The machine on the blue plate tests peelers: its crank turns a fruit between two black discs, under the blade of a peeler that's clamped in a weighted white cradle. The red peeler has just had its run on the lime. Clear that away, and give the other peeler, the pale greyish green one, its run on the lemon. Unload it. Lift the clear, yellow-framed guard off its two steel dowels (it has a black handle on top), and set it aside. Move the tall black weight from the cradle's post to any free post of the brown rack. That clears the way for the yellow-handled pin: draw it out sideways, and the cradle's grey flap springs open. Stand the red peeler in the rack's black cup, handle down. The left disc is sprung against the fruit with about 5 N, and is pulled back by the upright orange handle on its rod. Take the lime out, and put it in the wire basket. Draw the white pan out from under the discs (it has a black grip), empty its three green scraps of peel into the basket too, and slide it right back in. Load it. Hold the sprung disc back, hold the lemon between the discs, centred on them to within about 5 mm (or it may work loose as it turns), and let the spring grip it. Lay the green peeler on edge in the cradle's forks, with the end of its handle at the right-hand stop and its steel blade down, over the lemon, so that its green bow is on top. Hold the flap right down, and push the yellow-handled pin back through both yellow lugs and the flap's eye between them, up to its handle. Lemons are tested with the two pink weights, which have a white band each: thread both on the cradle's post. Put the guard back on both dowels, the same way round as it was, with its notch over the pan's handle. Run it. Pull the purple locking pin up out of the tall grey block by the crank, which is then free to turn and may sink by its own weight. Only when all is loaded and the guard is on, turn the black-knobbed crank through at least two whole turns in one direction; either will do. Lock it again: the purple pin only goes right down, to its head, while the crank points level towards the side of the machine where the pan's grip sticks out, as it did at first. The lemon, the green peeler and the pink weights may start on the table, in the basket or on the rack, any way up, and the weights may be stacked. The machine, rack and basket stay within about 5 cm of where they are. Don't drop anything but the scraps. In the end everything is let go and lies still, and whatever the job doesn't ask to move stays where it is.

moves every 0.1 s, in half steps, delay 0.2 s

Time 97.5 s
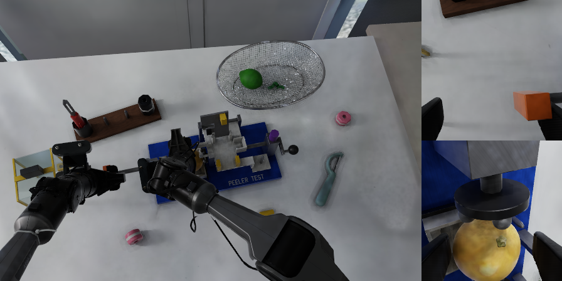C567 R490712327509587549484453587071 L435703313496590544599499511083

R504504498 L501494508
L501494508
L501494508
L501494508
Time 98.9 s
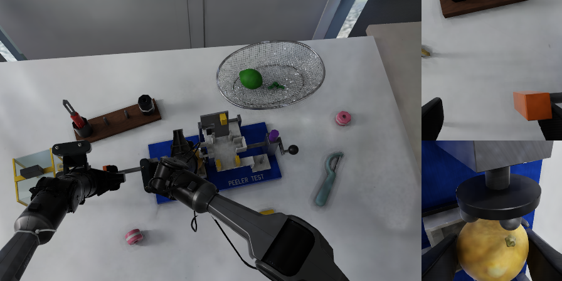C567 R491713327510587548485454587054 L435703313496590544599499511083

R498498500500500500490 L501494508
R500498500500500500495 L501494508
R500498500500500500495 L501494508
R497490492500500500495 L501494508
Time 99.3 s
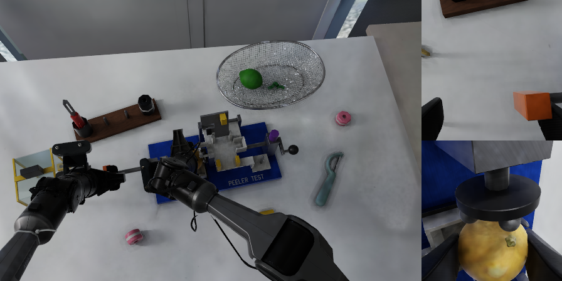C567 R491713327510587548485454587052 L435703313496590544599499511083

R491480483500498500505 L501494508
R490470471 L501494508
R488460463502498500500 L501494508
R491446447508500503500 L501494508
R500440436514500503500 L501494508
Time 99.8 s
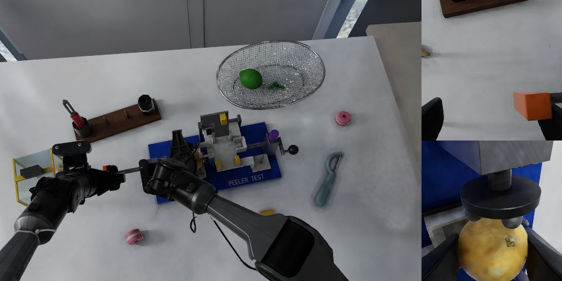C567 R490711325510587548484454587052 L435703313496590544599499511083

R515446429517486489500 L501494508
R523454427518472477500 L502494506
R527472430516456463500 L502494506
R526488434513448453500 L501494508
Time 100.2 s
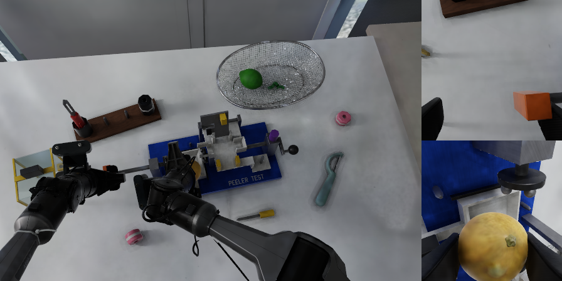C567 R491703314511583554476449583052 L435703313496590544599499511083

R526500438511442449500 L502494506
R524506441511440447500 L502494506
R524510443510440445500 L502494506
R524514445510442445500 L501494508
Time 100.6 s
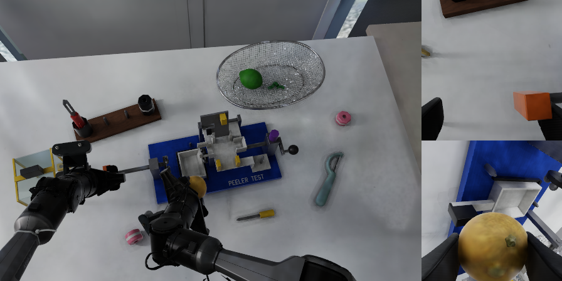C567 R495702303514577563440456567052 L435703313496590544599499511083

R522518445510442445500 L502494506
R523522447510442445500 L502494506
R521530449510444445500 L501494508
R521538451510444445500 L501494508
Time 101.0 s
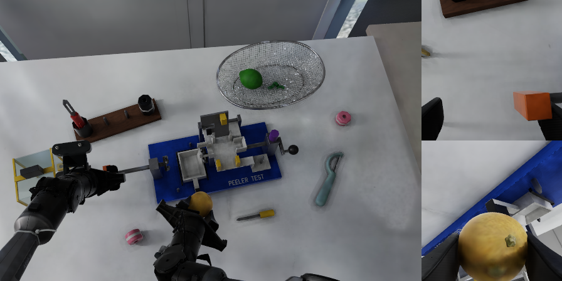C567 R498706294515570570412477542052 L435703313496590544599499511083

R514546467507460460500 L502494506
R511556481504474472500 L502494506
R503552492503488488500 L502494506
R502542500502496496500 L502494506
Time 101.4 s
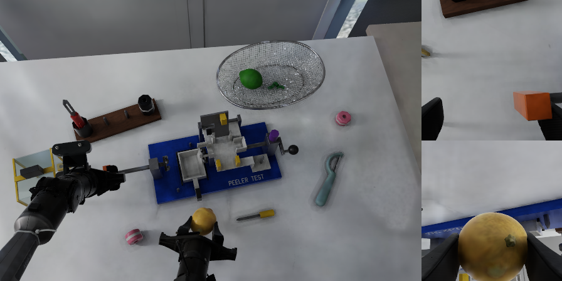C567 R499712287512564576402497517052 L435703313496590544599499511083

R502524500 L502494506
R504510500 L502494506
R506504500 L502494506
R506504498 L502494506
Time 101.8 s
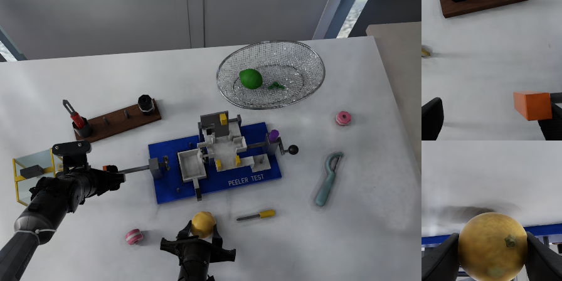C567 R498717287511564576401498516052 L435703313496590544599499511083

R506504498 L502494506
R506504498 L502494506
R506504500 L502494506
R506504500 L502494506
R506504498 L502496506
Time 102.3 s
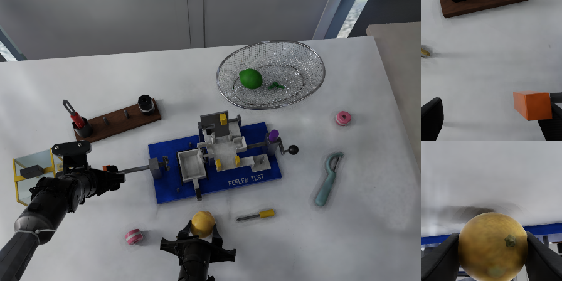C567 R498717287511563577401498516052 L435703313496590544599499511083

R504504498 L502496506
R504502498 L502494506
R504502500 L502494506
R504502500 L502496506
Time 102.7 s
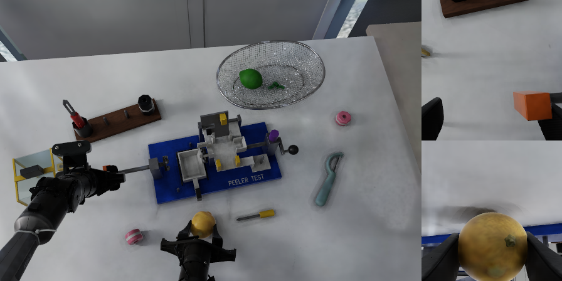C567 R499717287511563577401498515052 L435703313496590544599499511083

L502496506
L502496506
R502502498500500498530 L502494506
R502502498500500498530 L502494506
R500500500500500500519 L502496506
L502496506
L502496506
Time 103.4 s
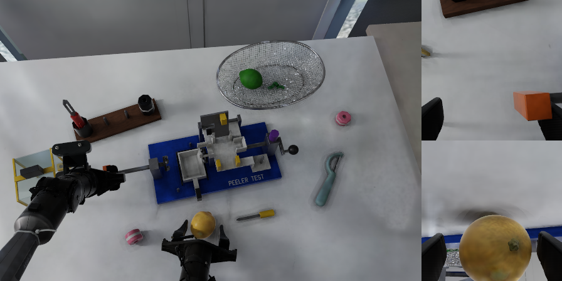C567 R499718287511563577401499515081 L435703313496590544599499511083

L502496506
L502496504
R494494502479508509500 L502496504
R490490503461514518500 L502498504
R488488505442518524500
R486488505434520530500
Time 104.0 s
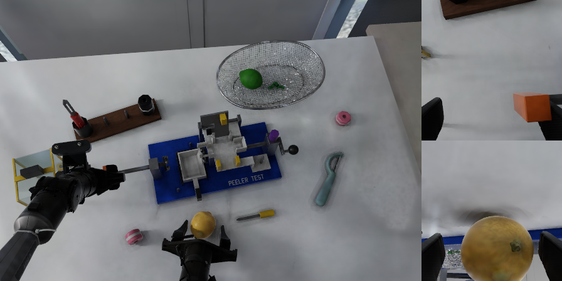C567 R500718287513569571402499519081 L435703314496590544599499511083

R488494505430520530500
R488498501428520529500
R486500501432520530500
R484500501436518528500
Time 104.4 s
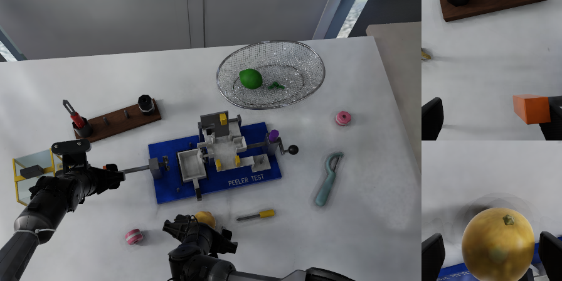C567 R500718288511592538406497535081 L435702314496589545599499511083

R488502499448514523500
R496508496457512517500
R498508496473506510500
R496502500486502505500
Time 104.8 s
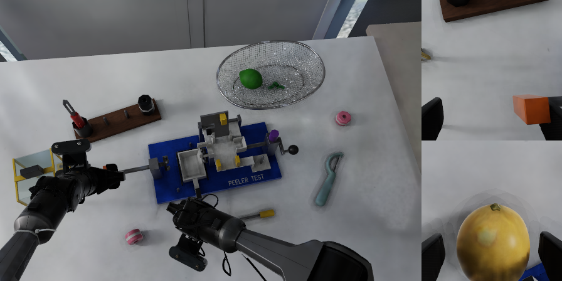C567 R500719288502600507411498546081 L435702314496589545599499511083

R494498504
R494496506
R493496508
R493496508
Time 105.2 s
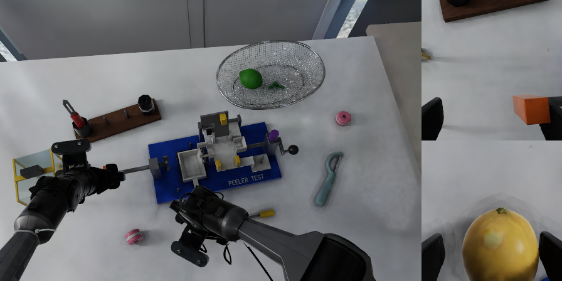C567 R500720287501600501411501546081 L435702314496589545599499511083

R496498506
R498498504
hold
hold
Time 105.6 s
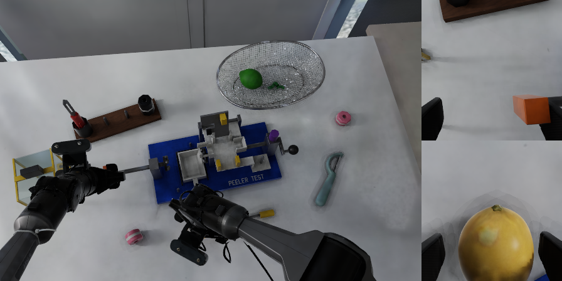C567 R500720288500600501411500547081 L435702314496589545599499510083

hold
hold
R500500500500500500495
R500500500500500500495
R500500500500500500490
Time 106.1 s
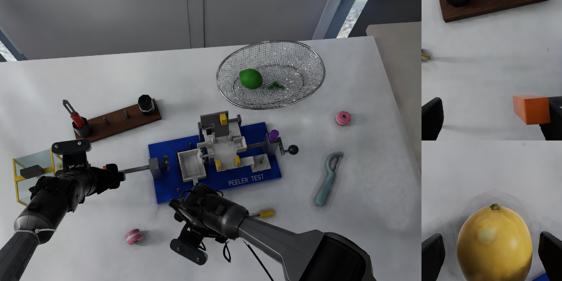C567 R500720288500600501411499547080 L435702314496589545599499510083

R500500500500500500490
R500502500500500500490
R500500500500500500490
R500500500500500500490
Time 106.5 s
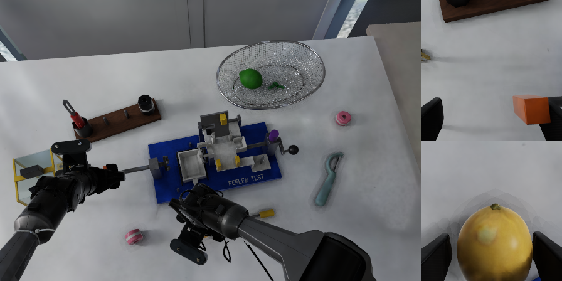C567 R500720288500600501411499546066 L435702314496589545599499510083

R500500500500500500490
R500500500500500500490
R502502500500500500490
R502502498500500500490
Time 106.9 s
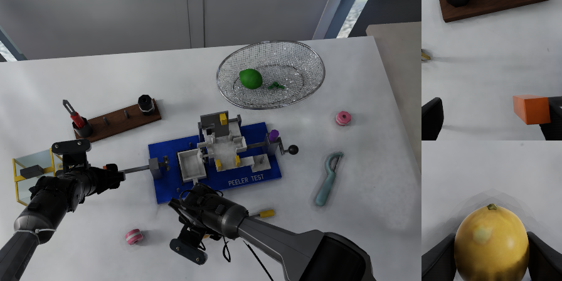C567 R499720288500600501411499547054 L435702314496589545599499510083

R502502500500500500490
R502502500500500500490
R500502500500500500495
R500502500500500500495
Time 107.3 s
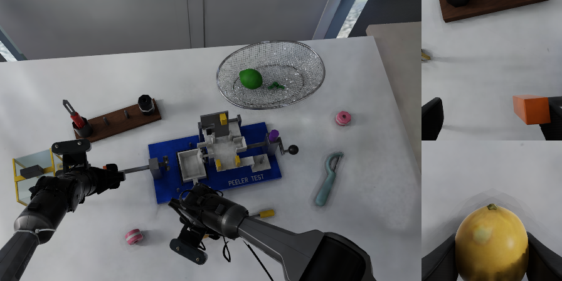C567 R499720288500600501411499546051 L435702314496589545599499510083

R500476502502502502495
R496452506504504502505
R495430516513524509500
R490414529523544518500
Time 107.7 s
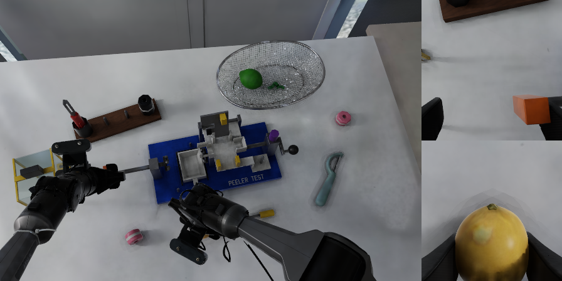C567 R500719288500600501412500547051 L435702314496589545599499510083

R479410549534560526500
R472416560540564531500
R461430574544566535500
R455436583546566537500
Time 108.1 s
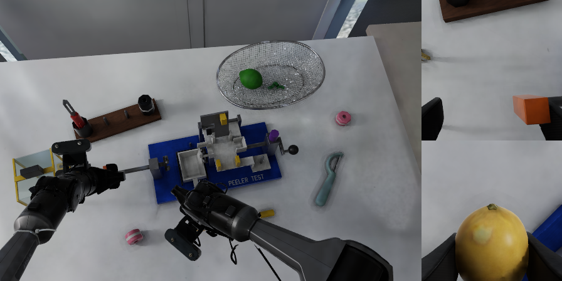C567 R499707294493599515429485569051 L435702314496589545599499510083

R454452587544566539500
R456460591544566539500
R458480593538554533500
R460496594530542526500
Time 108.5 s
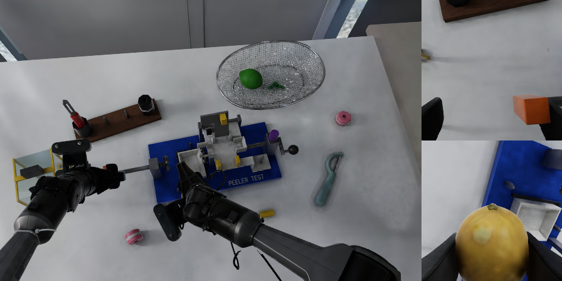C567 R495702306489591541463458583051 L435702314496589545599499510083

R465510578519522517500
R472516566513510513500
R476508557509502509500
R478498555507500509500
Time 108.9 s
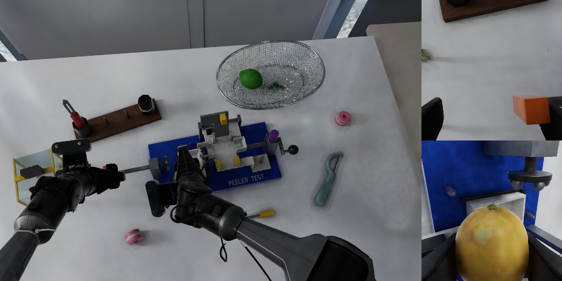C567 R491707317491585552481448583051 L435702314496589545599499510083

R479490549506498506500
R483488545506496504500
R484486529506496504500
R485482517506498504500
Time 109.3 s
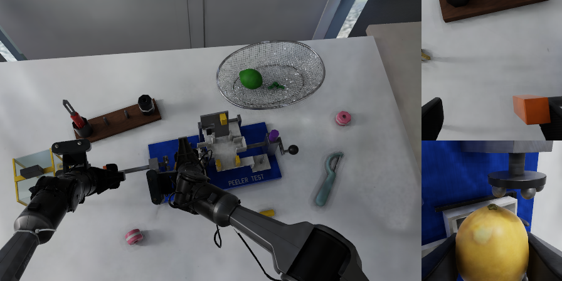C567 R491710324492585552482447583051 L435702314496589545599499510083

R483480511506498506500
R483476509506498506500
R483476509506498506500
R483476509506498506500
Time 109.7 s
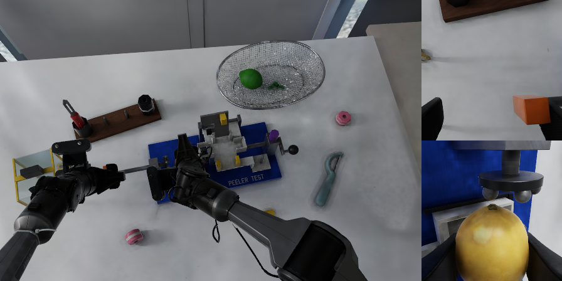C567 R491711325492585552481447583051 L435702314496589545599499510083

R488480507504498506500
R492486503
R494490502
R496490502
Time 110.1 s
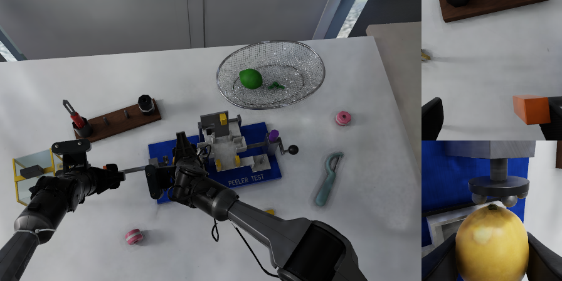C567 R489710326490584553482446582051 L435702314496589545599499510083

R498492502
R498494500
hold
hold
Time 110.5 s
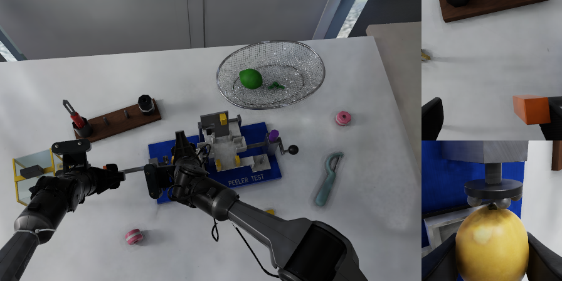C567 R489709326489584554482445582051 L435702314496589545599499510083

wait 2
R508506499
R514510497498500498500
R518510499 L510496505502502500500
R522512499 L517494509
